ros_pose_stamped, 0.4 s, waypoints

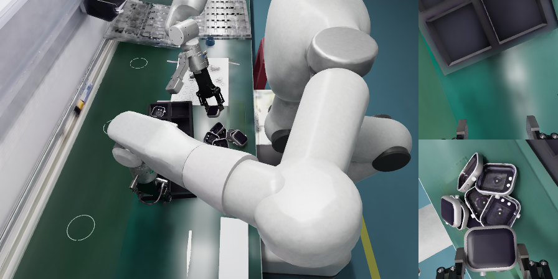R 242 -59 100, -38 37 -85, 77 -38 -51, 52. L 374 306 119, 3 -11 -99, -98 21 -5, 61. Camera 199 689 818, 5 -64 -77, -100 -8 0
right_pose: {position: {x: 0.2416, y: -0.0588, z: 0.1000}, orientation: {x: -0.829, y: -0.487, z: 0.072, w: 0.266}}
right_gripper: {position: 0.0522}
left_pose: {position: {x: 0.3737, y: 0.3056, z: 0.1193}, orientation: {x: 0.626, y: -0.778, z: 0.052, w: 0.022}}
left_gripper: {position: 0.0605}

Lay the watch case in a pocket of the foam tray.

right_pose: {position: {x: 0.2612, y: -0.0465, z: 0.1232}, orientation: {x: -0.821, y: -0.353, z: 0.004, w: 0.448}}
right_gripper: {position: 0.0384}
left_pose: {position: {x: 0.3462, y: 0.2363, z: 0.1344}, orientation: {x: 0.645, y: -0.718, z: 0.242, w: 0.099}}
left_gripper: {position: 0.0583}
